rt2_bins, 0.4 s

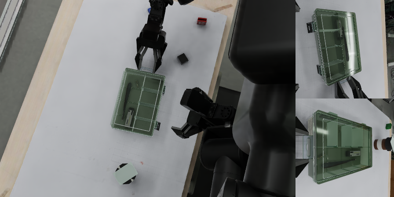R 281 -127 26, -5 76 -65, 100 7 0, 42. L 147 -1 90, 67 -7 -74, -10 -99 0, 107. Camera 176 216 1103, 7 -22 -97, -96 -29 0

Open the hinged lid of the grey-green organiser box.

0 128 128 128 128 128 128 187 131 127 121 128 126 128 97
